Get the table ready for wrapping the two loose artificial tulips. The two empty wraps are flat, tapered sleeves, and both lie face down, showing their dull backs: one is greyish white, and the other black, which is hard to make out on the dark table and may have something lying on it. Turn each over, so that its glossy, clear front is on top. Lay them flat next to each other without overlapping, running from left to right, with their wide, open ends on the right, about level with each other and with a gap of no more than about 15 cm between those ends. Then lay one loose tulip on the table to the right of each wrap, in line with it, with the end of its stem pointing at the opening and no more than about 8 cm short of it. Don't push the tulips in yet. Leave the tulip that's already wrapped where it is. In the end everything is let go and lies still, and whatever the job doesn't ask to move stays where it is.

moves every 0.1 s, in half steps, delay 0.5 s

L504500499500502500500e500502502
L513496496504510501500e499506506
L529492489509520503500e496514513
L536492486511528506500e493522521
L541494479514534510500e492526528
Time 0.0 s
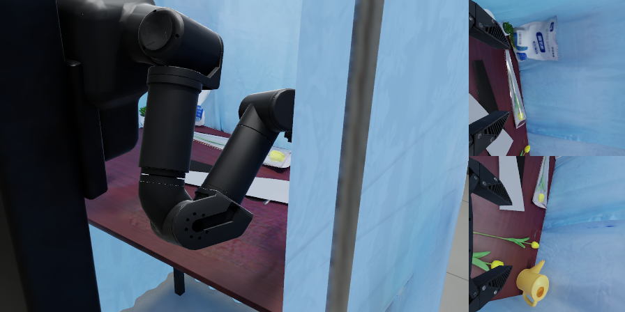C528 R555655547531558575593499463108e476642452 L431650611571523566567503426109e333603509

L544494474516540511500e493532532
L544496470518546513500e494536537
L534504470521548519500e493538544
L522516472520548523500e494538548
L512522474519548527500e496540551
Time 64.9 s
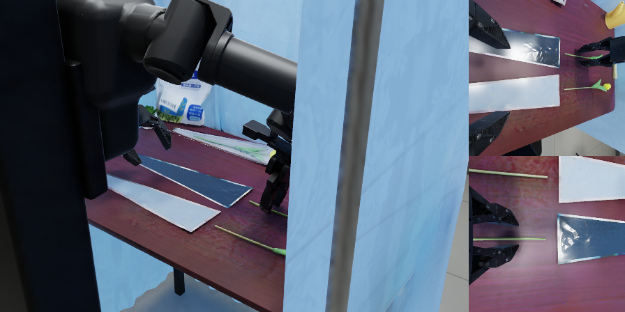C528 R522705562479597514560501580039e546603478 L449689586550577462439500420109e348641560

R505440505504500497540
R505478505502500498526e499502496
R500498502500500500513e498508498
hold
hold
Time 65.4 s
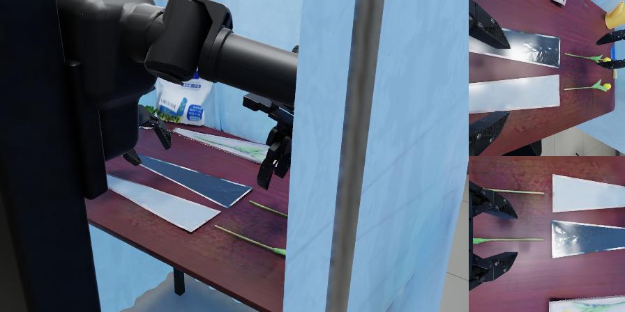C528 R521686562478597514560501580075e547596475 L449689586550577462439500420109e348641560

hold
hold
hold
hold
hold
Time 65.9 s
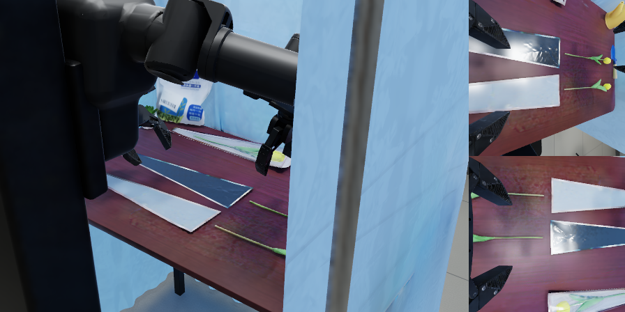C528 R522681562479597515560500580108e548595474 L449689586550577462439500420109e348641560

hold
hold
hold
hold
hold
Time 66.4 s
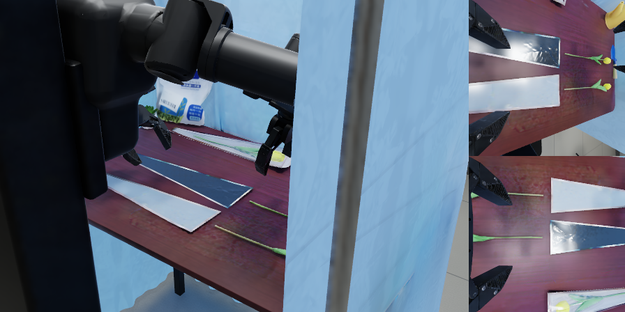C528 R522681563479597516560500580108e548595474 L449689586550577462439500420109e348641560

hold
hold
hold
hold
hold
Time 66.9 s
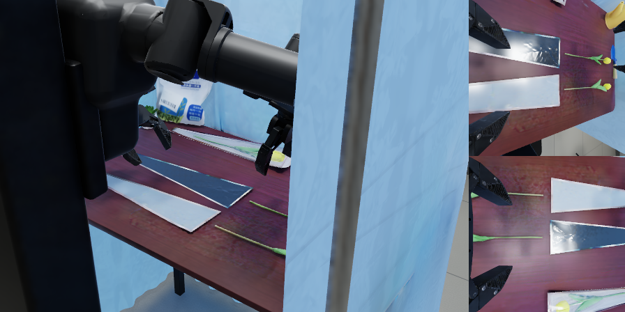C528 R522681563479597516560500580108e548595474 L449689586550577462439500420109e348641560

done
